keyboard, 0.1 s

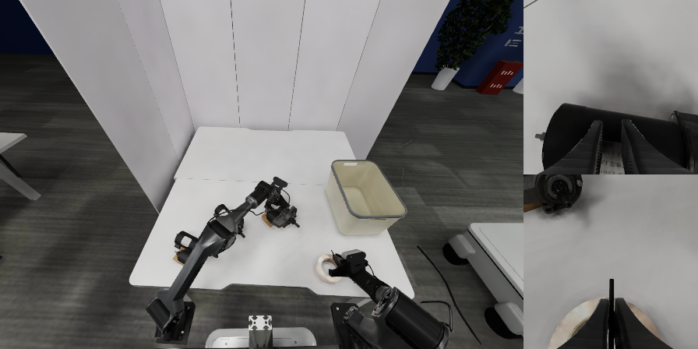R 320 810 316, -30 59 75, 95 13 27, 3. L 97 819 605, 31 86 39, 78 0 -63, 13. Camera 913, 1 72 69, 100 -2 0

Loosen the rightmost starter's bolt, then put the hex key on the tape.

R> x3 L> r1 x1
